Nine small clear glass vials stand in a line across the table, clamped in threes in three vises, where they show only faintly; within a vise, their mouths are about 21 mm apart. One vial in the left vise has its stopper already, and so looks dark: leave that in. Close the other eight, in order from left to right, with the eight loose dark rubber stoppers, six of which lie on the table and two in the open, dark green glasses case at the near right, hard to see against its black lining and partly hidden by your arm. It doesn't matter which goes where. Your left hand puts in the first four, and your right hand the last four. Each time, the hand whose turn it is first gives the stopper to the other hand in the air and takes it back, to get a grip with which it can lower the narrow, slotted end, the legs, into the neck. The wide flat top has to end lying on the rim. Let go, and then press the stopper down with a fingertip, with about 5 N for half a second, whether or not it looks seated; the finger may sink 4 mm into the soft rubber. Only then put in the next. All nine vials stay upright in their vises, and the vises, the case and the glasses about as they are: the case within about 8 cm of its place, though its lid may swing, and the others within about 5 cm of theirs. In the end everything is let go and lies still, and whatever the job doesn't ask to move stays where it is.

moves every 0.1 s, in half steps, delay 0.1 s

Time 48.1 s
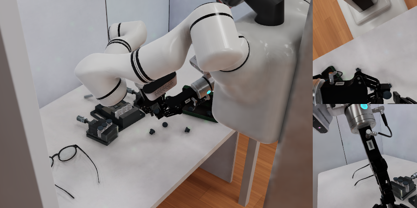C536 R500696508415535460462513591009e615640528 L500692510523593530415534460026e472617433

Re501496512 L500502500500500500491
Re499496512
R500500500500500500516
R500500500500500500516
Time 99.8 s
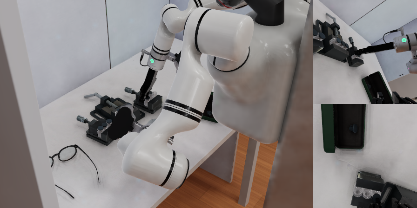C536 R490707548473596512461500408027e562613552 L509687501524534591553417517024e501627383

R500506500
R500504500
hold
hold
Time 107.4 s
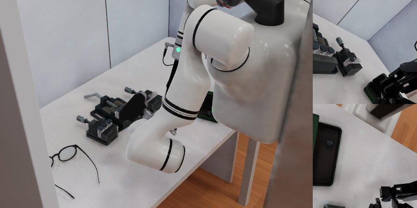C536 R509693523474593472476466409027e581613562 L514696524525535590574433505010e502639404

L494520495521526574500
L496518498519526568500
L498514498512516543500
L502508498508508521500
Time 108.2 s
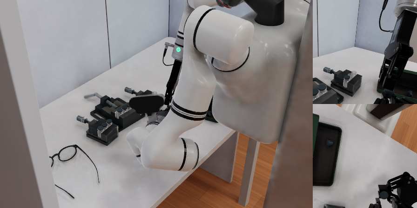C536 R509693523474593472476466409027e581613562 L512700523524534591597486480010e508642407

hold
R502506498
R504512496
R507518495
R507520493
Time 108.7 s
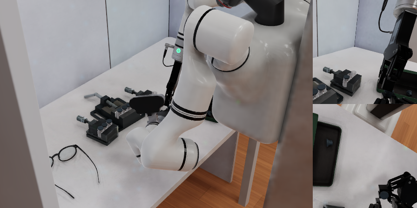C536 R509695523474592472476466409027e582614562 L512701523524534591597486480010e508642407

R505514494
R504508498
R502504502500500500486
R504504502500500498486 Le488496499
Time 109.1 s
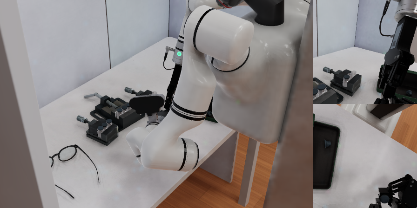C536 R510696522474592472477466409025e582615561 L512701523524534591597486480010e508642407

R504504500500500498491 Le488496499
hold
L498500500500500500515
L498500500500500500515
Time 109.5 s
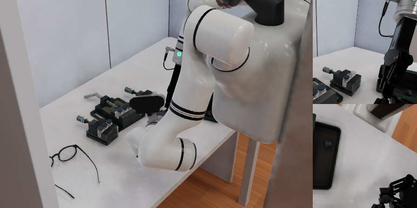C536 R510697522474593472477466409015e582615561 L512701523524534591597486479012e507641406

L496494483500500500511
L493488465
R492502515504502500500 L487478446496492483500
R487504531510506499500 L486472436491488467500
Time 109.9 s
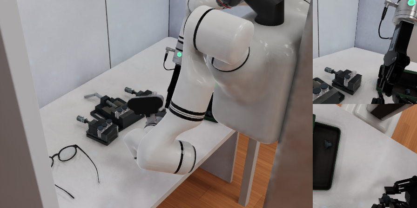C536 R510697522474593472476466409015e581615561 L511698519524534591597484480025e506640402

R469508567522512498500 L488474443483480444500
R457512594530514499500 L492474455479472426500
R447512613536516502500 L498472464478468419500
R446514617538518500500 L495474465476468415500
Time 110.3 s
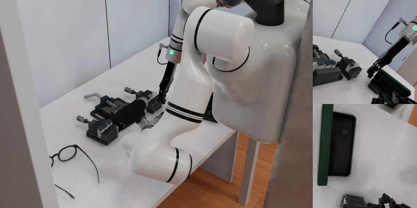C536 R504699537474596491467482407015e576613560 L510692509524533591580440501025e502634392

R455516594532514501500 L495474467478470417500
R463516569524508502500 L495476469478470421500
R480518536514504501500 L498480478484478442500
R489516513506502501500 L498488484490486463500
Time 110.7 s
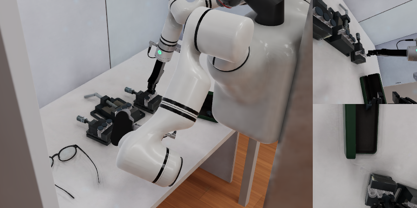C536 R496703555474596513458501409015e568612557 L509686503524534591529408526025e498627385

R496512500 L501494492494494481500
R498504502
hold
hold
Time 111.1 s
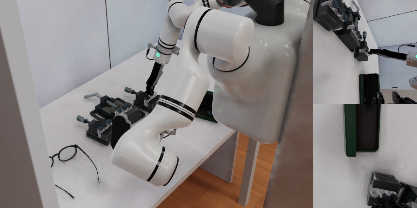C536 R495705556474595514458502409015e567613556 L509685502524534591517406531025e496625384

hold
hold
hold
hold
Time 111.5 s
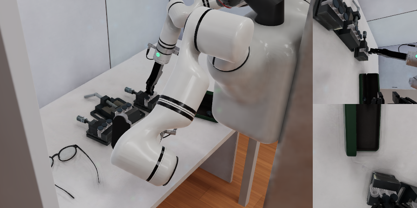C536 R495705556474595514458502409015e567613556 L509685502524534591517406531025e496625384

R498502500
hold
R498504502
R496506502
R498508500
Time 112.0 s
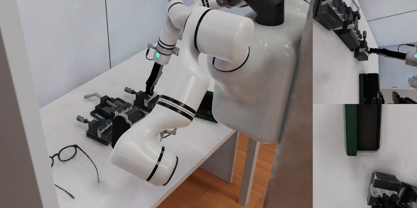C536 R495705557474595515458502409015e567613555 L509685502524534591517406531025e496625384

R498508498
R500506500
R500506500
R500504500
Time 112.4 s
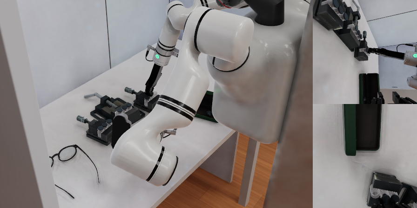C536 R494707557474595514458502409015e567613555 L509685502524534591517406531025e496625384

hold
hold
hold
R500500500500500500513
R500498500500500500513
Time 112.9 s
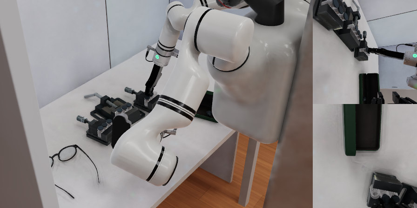C536 R494707556474595514458502409017e567614555 L509685502524534591517406531025e496625384

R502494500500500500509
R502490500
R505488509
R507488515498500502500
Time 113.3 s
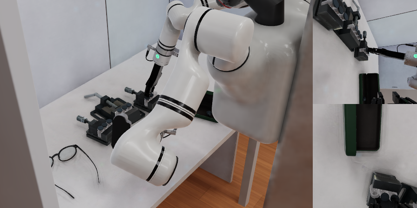C536 R495706556474595514458502409027e567613555 L509685502524534591517406531025e496625384

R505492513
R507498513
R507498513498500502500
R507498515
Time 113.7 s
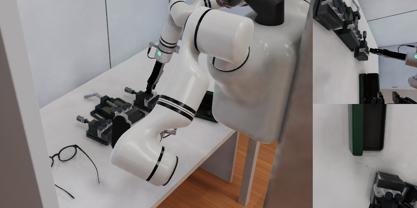C536 R496705559473595513459501409027e569613557 L509685502524534591517406531025e496625384

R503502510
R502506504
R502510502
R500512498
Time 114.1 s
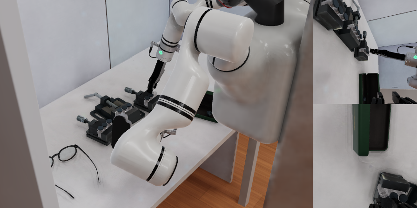C536 R497706561472595513459501409027e571613558 L509685502524534591517406531025e496625384

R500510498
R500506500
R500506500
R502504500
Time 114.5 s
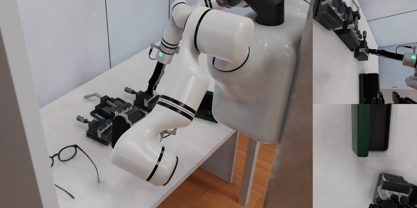C536 R497707561472595513459500409027e570614557 L509685502524534591517406531025e496625384

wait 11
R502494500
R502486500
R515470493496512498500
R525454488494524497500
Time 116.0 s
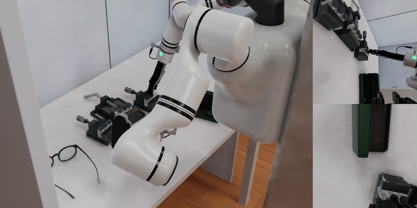C536 R498706560473595513457500410027e571613558 L509685502524534591517406531025e496625384

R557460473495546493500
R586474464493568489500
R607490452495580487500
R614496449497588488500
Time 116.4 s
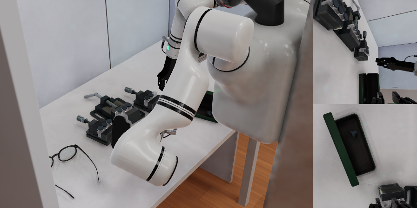C536 R511699554484597517423499436027e573613558 L509685502524534591517406531025e496625384

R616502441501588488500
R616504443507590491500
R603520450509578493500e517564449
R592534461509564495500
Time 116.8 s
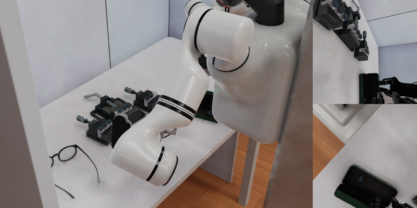C536 R535700544504597523400505499027e575623552 L509685502524534591517406531025e496625384

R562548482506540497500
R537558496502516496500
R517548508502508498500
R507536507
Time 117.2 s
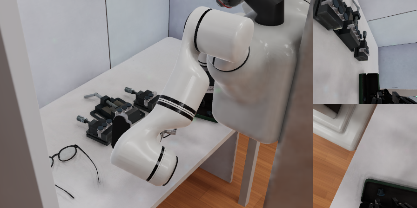C536 R546710541513596525403507524027e580630546 L509685502524534591517406531025e496625384

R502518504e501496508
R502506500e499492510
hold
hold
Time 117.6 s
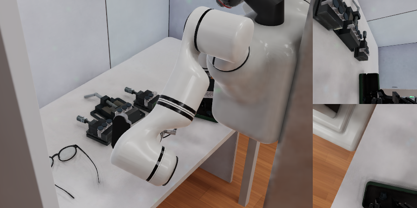C536 R547713541514596525403507525027e581631546 L509685502524534591517406531025e496625384

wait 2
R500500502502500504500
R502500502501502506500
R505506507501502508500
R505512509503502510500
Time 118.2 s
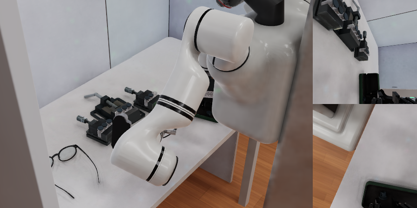C536 R547713542511596526403504525027e582631547 L509685502524534591517406531025e496625384

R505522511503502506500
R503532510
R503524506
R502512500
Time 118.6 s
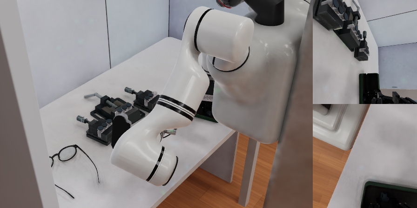C536 R548718544508596527404500526027e586632547 L509685502524534591517406531025e496625384

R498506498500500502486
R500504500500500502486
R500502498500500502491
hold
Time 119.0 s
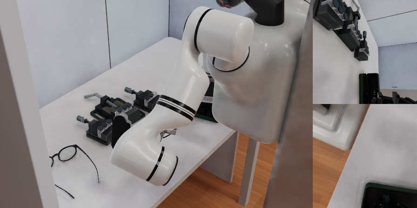C536 R548719544507596527404500526015e587632547 L509685502524534591517406531025e496625384

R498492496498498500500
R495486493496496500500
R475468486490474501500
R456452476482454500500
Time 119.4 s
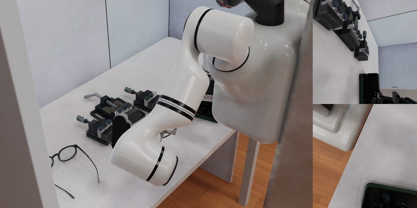C536 R547717542506597525402501521014e586630548 L509685502524534591517406531025e496625384

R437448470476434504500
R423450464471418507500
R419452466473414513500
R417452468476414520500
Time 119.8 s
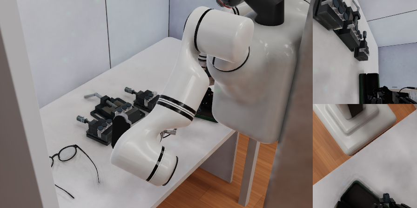C536 R534707534495600506406497467014e583622556 L509685502524534591517406531025e496625384

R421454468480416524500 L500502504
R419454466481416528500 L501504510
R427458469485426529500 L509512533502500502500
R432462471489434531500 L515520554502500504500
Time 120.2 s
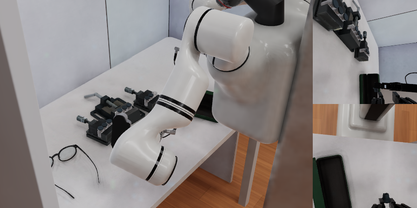C536 R518698527481597483448475418014e582614562 L509686503524534591517407531025e496626385

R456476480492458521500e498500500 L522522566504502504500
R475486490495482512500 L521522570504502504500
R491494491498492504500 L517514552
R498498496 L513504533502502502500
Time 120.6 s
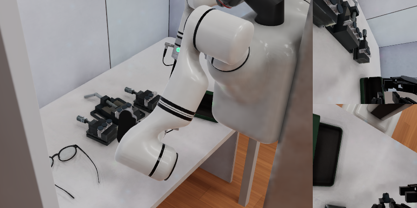C536 R509694523475593472476466409014e581612562 L512691515523534591520407530025e497632394

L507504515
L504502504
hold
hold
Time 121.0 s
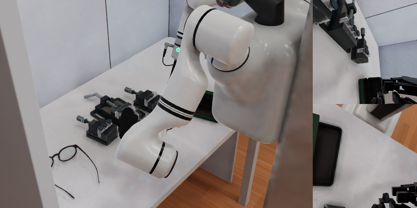C536 R509694523475593472476466409014e581612562 L513692518523534591521407529025e497634397

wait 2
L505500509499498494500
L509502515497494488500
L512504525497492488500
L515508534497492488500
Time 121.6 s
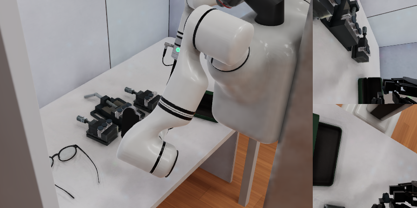C536 R509694523475593472476466409014e581613562 L514692520523534591516406531025e497635399

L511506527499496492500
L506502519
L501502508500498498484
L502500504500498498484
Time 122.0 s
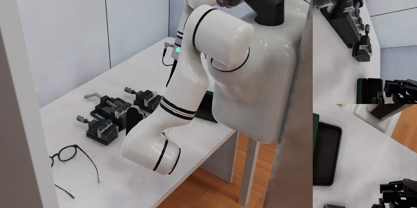C536 R509694523475593472476466409014e581613562 L516693524522534592511406532022e499637402

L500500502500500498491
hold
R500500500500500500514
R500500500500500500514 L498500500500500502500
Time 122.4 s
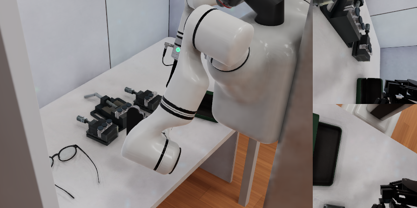C536 R509694523475593472476466409016e581613562 L516694525522534592511406532010e499637403

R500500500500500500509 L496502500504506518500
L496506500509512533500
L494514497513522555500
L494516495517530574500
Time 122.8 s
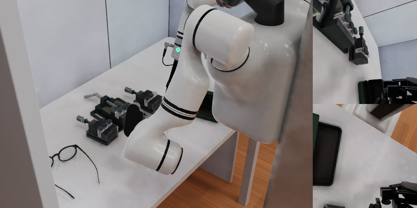C536 R509694523475593472476466409027e581613562 L515694524522534592531409526010e500638403

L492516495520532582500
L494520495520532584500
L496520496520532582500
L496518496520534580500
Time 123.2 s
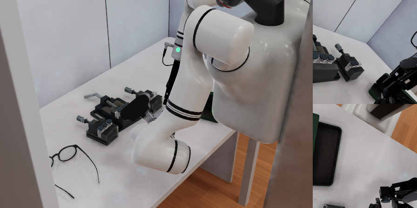C536 R509694523475593472476466409027e581613562 L513698524522534591583444501010e504640404

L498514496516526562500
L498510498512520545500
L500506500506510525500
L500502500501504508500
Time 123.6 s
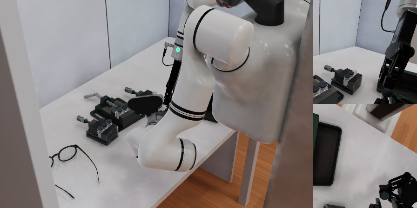C536 R509694523475593472476466409027e581613562 L512701523524534591597484481010e507641406

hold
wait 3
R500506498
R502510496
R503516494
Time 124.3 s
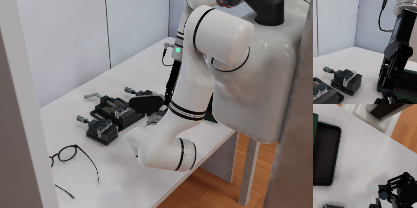C536 R509694522475592472477466409027e581613562 L512701523524534591597486480010e507641407

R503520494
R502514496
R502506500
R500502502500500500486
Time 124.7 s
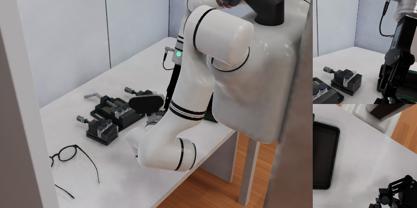C536 R510696521475592472477466409027e581614561 L512701523524534591597486479010e507641407

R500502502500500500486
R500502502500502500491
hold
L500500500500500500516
